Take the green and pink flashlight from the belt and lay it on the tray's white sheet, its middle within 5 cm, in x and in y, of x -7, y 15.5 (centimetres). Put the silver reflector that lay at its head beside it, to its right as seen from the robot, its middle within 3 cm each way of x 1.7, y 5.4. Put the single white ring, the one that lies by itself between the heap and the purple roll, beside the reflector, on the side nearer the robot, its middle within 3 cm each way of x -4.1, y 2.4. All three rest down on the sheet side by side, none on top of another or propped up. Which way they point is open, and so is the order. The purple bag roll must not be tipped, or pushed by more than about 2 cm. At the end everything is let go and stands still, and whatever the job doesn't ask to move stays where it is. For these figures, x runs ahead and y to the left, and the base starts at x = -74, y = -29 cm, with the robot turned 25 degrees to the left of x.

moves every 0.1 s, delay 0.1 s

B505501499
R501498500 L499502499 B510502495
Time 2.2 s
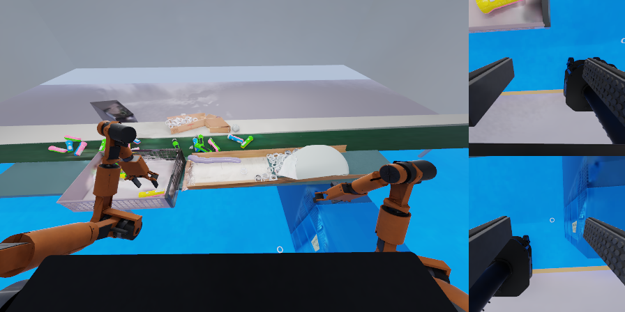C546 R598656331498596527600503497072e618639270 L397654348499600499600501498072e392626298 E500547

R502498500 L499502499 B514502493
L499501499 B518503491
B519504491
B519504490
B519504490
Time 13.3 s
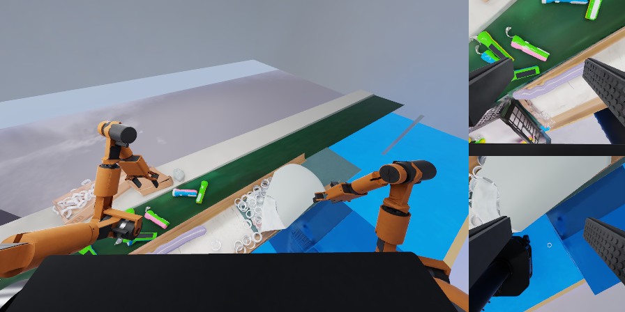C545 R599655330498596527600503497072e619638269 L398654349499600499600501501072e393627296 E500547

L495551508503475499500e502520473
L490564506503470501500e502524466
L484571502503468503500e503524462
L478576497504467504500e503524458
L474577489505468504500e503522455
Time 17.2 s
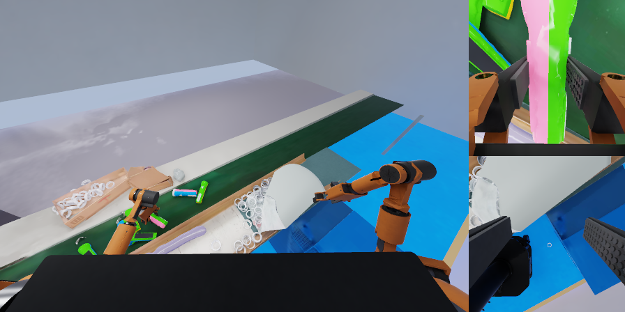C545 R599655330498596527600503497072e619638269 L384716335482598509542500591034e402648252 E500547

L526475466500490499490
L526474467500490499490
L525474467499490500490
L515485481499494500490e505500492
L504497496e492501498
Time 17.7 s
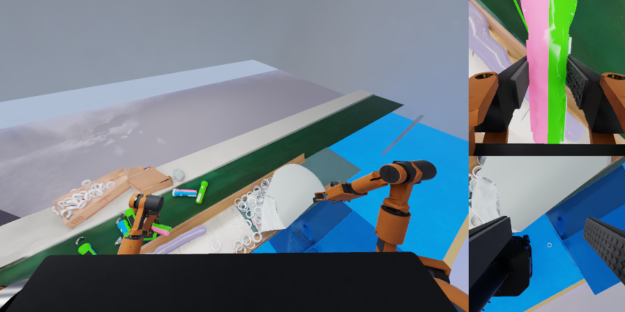C545 R599655330498596527600503497072e619638269 L397702318482598505525500597034e416649243 E500547

hold
hold
hold
L503504495e501500493
L512514481500497501490e505501479
L524525464499493502490e510500462
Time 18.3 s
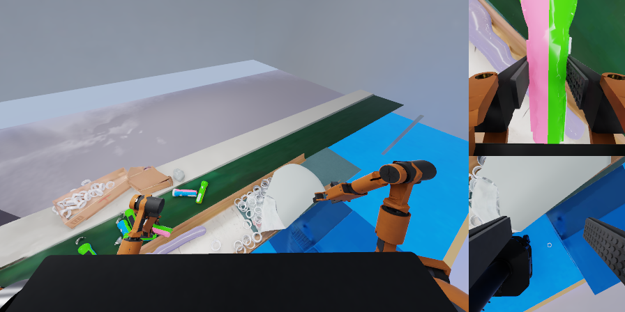C545 R599655330498596527600503497072e619638269 L399703316481598505523500597034e415649239 E500547

L534531451499492502490e515497450
L541531443499491501490e517493443
L544528438499491499490e517489441
L542520444500492499490e515486447
L535513453500493499490e512487457
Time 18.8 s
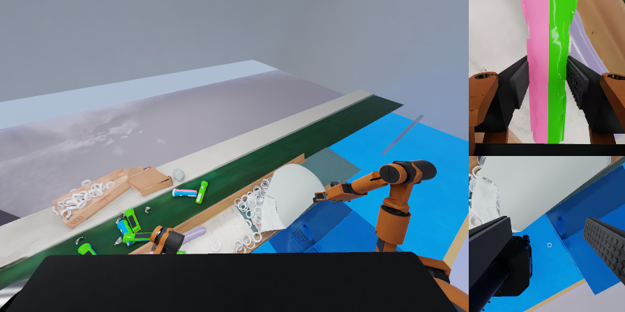C545 R599655330498596527600503497072e619638269 L418718289479598500506501600035e422647215 E500547

L522507471500496499490e507490473
L508502488e502496489
L501500497
hold
hold
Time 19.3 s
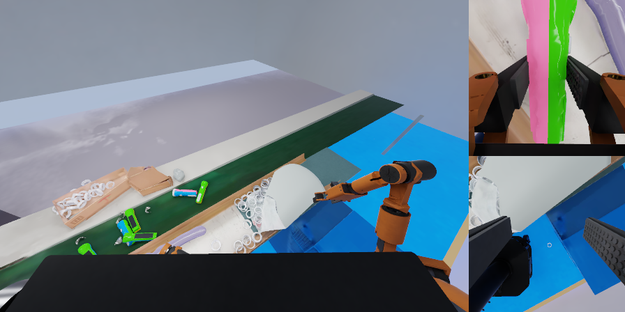C545 R599655330498596527600503497072e619638269 L426721278480598499500501600035e425644204 E500547

hold
L500506501
L501512501
L501513501e476506506
L500513501e470507508
L499514501
L499514501
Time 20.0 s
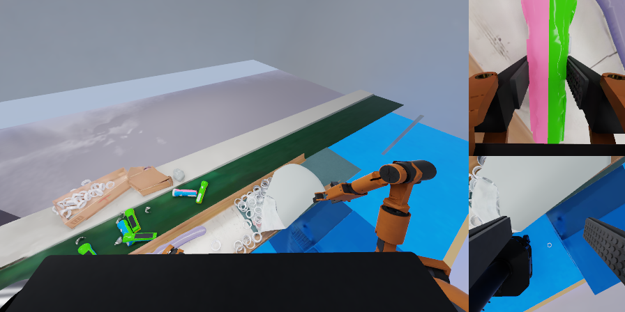C545 R599655330498596527600503497072e619638269 L426727279480598500500500600035e418646206 E500547

L500513501501500499490e484503505
L500510500e481503505
L498508500
L499504500500500500539
L500500500500500500539
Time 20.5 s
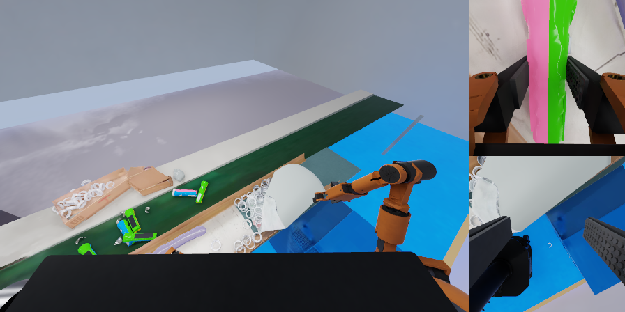C545 R599655330498596527600503497072e619638269 L427732279481598501500500600038e412647208 E500547

L500499500500500500532
L500500500500500500513
hold
hold
hold
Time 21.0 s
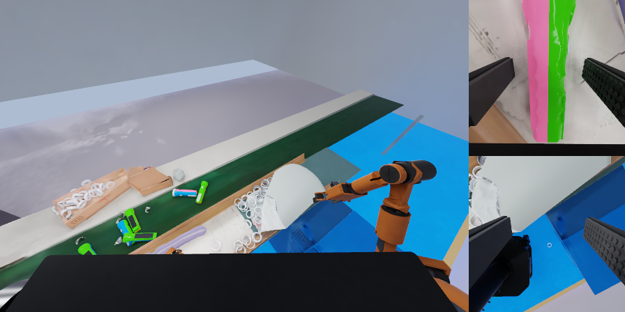C545 R599655330498596527600503497072e619638269 L427733279481598501500499600071e413647208 E500547

hold
L501486501
L502473501
L512468506e503503513
L520466512e507505522
L526470516499508499500
L531474518498516497500
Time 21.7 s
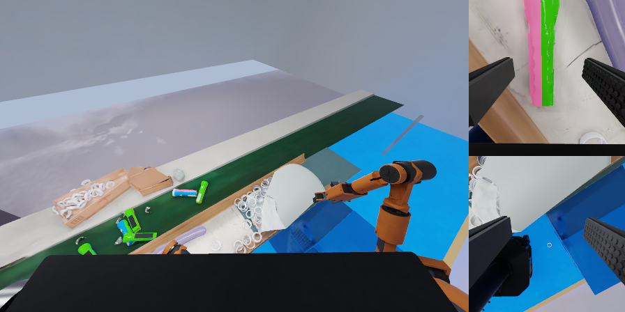C545 R599655330498596527600503497072e619638269 L432718282481598500503500600071e415648214 E500547

L531475520498518497500
L531475520499517497500e502505538
L518485511500509498500e497503524
L504496504
hold
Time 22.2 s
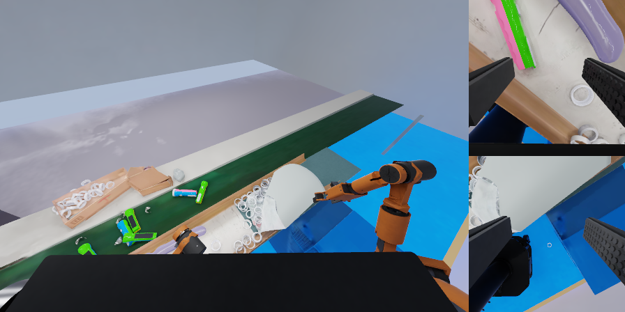C545 R599655330498596527600503497072e619638269 L446707291486599503527501596071e418650229 E500547

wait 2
L508504505499506499500e500500507
L528515516498520497500e500501521
L546526526498534495500e498501535
L554533527497541493500e497499544
L549535522496540494500e497497545
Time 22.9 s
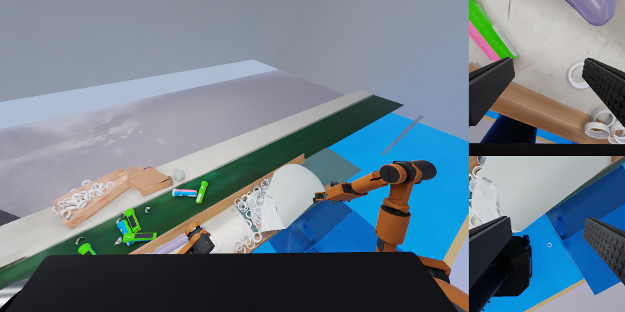C545 R599655330498596527600503497072e619638269 L460716297493600503561502579071e417650237 E500547

L536529517496532495500e498495540
L520517511497519497500e499496526
L508505506499506498500e499498510
L501501502
hold
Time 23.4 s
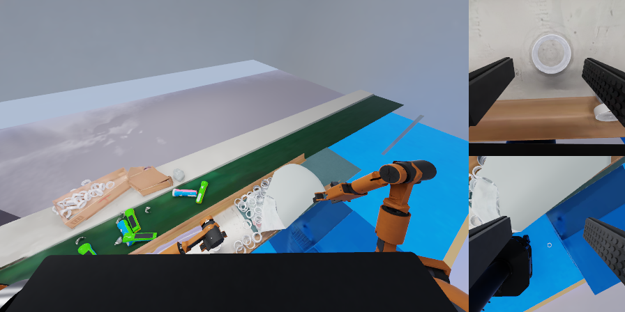C545 R599655330498596527600503497072e619638269 L474726304500600500587500549071e417649252 E500547

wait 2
L501505503
L501510506
L501509506
L501511503
L500513501
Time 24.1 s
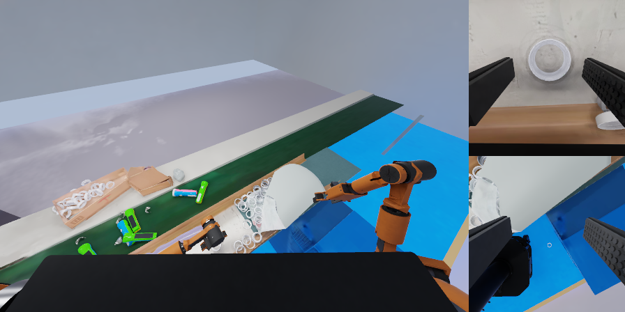C545 R599655330498596527600503497072e619638269 L474730305500600500587500549071e417649253 E500547

L500513500
L500512500
L500507500501500500471
L500502501501500500471
L500500500500500500478
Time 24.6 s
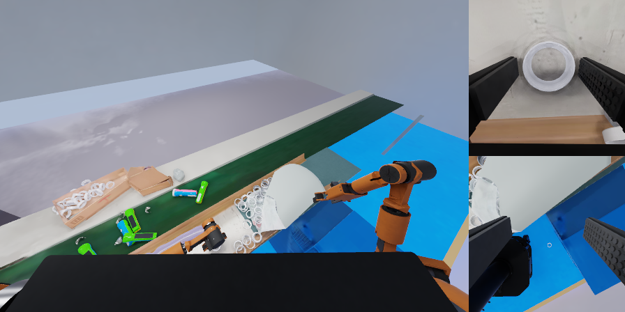C545 R599655330498596527600503497072e619638269 L474736306500600500587499548058e417649254 E500547

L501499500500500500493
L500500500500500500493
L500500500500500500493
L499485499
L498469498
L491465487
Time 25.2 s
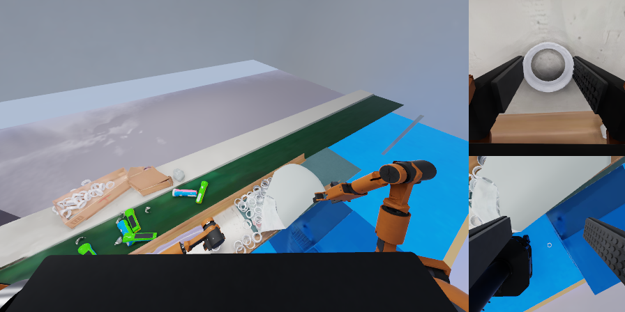C545 R599655330498596527600503497072e619638269 L474731306500600500587500548050e416649253 E500547

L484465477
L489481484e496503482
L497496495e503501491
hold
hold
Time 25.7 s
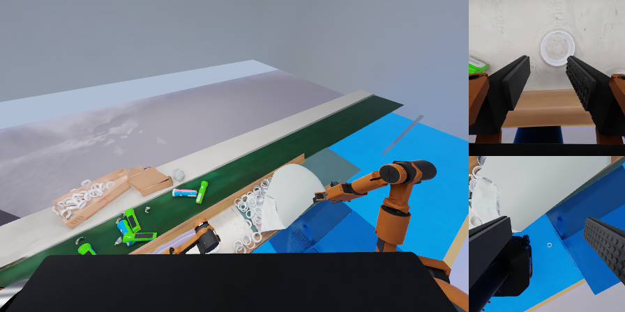C545 R599655330498596527600503497072e619638269 L470720300500600501588499548041e414650248 E500547

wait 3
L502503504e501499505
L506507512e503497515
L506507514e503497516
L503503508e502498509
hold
